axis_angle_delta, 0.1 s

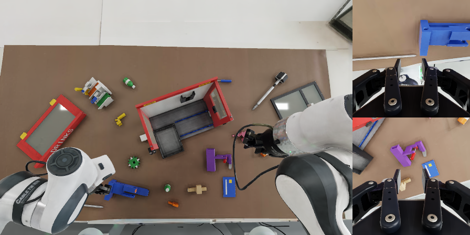R 444 -235 269, -15 13 -98, -44 -90 -5, 36. L 289 305 138, -38 14 -91, -24 -97 -5, 39. Camera 451 20 890, 14 -2 -99, 0 -100 2

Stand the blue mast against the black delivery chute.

right position: 0.6 -6.4 4.4; rotation: -0.12 -0.32 0.94 17.0; gripper: 3.9
left position: -2.0 -2.5 -4.1; rotation: 0.17 0.97 -0.16 5.4; gripper: 3.9
